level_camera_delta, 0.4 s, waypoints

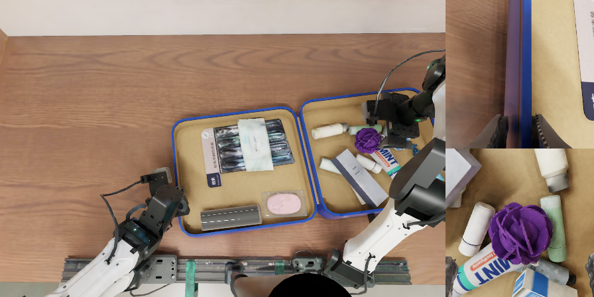R 408 783 336, -20 98 2, 10 0 99, 94. L -142 870 189, 16 75 64, 94 -32 13, 15. Camera 914, -2 94 34, 100 2 0

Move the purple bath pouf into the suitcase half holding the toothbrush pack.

R503575494497499502501 L500500500500500500493
